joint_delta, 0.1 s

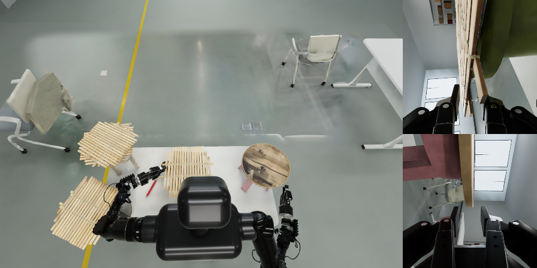R joints -37 -8 115 78 -63 23 33, 240 -527 251, 97 -25 -5, 5 -1 100, 31. L joints -9 35 -65 -70 66 -48 -29, 373 208 259, 51 -85 -14, -7 12 -99, 28. Camera -95 5 1431, 52 -3 -85, -2 -100 2

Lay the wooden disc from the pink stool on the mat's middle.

R500500500500500500500501 L493513500534519478459500
